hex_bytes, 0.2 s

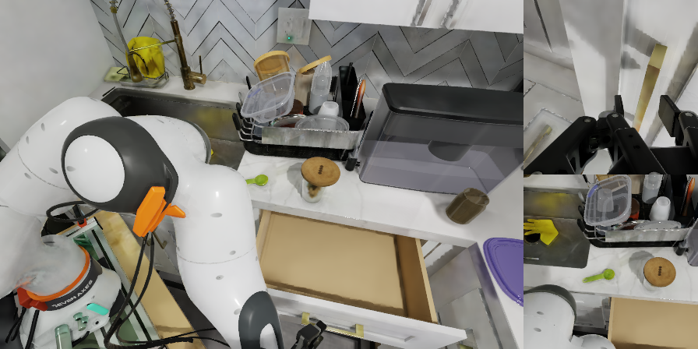R 139 711 134, 69 38 62, 10 -89 44, 38. Camera 782, 0 73 68, 100 0 0

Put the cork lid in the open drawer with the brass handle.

8208147627FD7F7802924
